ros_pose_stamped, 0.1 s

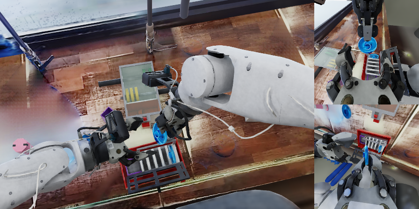R 391 -23 219, -7 39 -92, 17 -90 -40, 9. L 384 21 200, 16 -95 -26, -99 -17 1, 78. Camera 188 38 898, 37 -8 -92, -21 -98 0
right_pose: {position: {x: 0.3912, y: -0.0233, z: 0.2185}, orientation: {x: -0.975, y: -0.090, z: 0.016, w: 0.202}}
right_gripper: {position: 0.0085}
left_pose: {position: {x: 0.3845, y: 0.0214, z: 0.1998}, orientation: {x: 0.609, y: -0.510, z: 0.463, w: 0.394}}
left_gripper: {position: 0.0778}

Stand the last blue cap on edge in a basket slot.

right_pose: {position: {x: 0.3787, y: -0.0162, z: 0.1999}, orientation: {x: -0.988, y: -0.069, z: 0.010, w: 0.137}}
right_gripper: {position: 0.0000}
left_pose: {position: {x: 0.3911, y: 0.0521, z: 0.1910}, orientation: {x: 0.637, y: -0.523, z: 0.434, w: 0.364}}
left_gripper: {position: 0.0783}
